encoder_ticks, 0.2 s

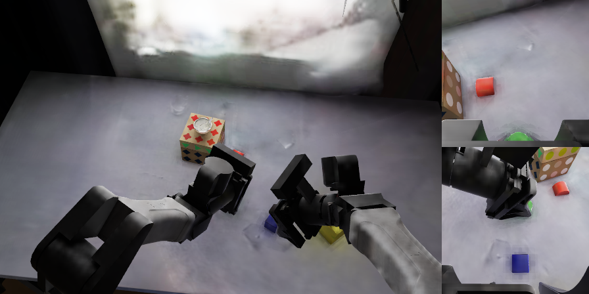R joints 15 99 64 -26 -30 -40, 354 -90 69, 28 60 -75, 90 -44 -1, 59. L joints -26 114 56 25 0 0, 437 37 14, 75 -36 -55, -43 -90 0, 27. Camera -4 2 834, 57 9 -82, 17 -99 1
2222,3173,2779,1755,1707,1592,59,1749,3343,2682,2328,2043,2045,27

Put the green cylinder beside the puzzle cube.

2222,3173,2779,1755,1707,1592,59,1750,3271,2674,2303,2051,2053,17
